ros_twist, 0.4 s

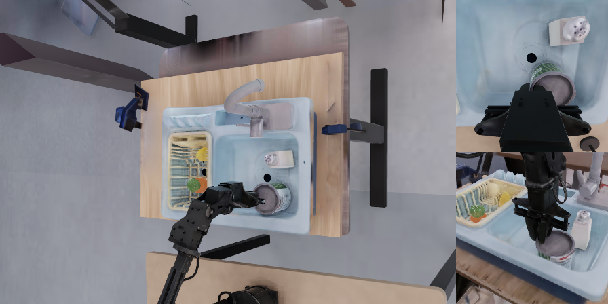R 260 -58 93, 2 -1 -100, -5 -100 1, 6. Camera 326 -515 820, 4 58 -82, -3 -82 -58

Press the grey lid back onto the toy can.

twist: {linear: {x: 0.001, y: -0.001, z: 0.009}, angular: {x: 0.00, y: -0.01, z: 0.00}}
gripper: {position: 0.022}
